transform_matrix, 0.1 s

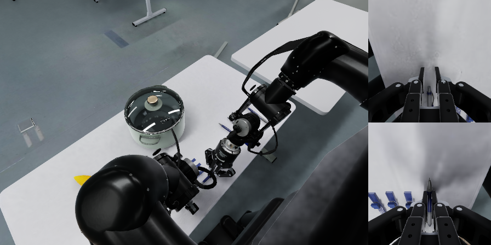R 286 -19 19, -1 39 -92, -100 -2 1, 8. L 283 130 23, 0 0 -100, 100 2 0, 19. Camera 166 219 725, 43 -36 -83, -64 -77 0
right matrix: 0.017 -1.000 -0.013 0.286 -0.921 -0.021 0.388 -0.019 -0.388 0.005 -0.921 0.019; gripper: 0.008
left matrix: -0.016 1.000 -0.001 0.283 1.000 0.016 0.001 0.130 0.001 -0.001 -1.000 0.023; gripper: 0.019

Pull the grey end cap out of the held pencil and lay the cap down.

right matrix: 0.018 -1.000 -0.012 0.286 -0.921 -0.021 0.388 -0.018 -0.388 0.004 -0.922 0.019; gripper: 0.000
left matrix: -0.015 1.000 0.001 0.284 1.000 0.015 0.001 0.129 0.001 0.001 -1.000 0.024
